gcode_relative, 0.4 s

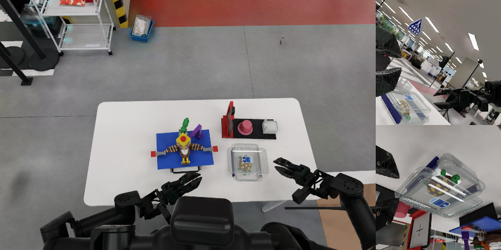R 373 -402 112, 59 54 -60, 47 38 80, 35. L 295 -21 210, 47 -88 8, -48 -33 -81, 18. Camera 1 41 1280, 45 -2 -89, -3 -100 1

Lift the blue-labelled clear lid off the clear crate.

T1 G91 G1 X0.2 Y0.5 Z-9.1 A5.4 B-6.1 C-0.2 S34.8
T2 G91 G1 X0.0 Y0.0 Z0.0 A0.0 B0.0 C0.0 S17.6
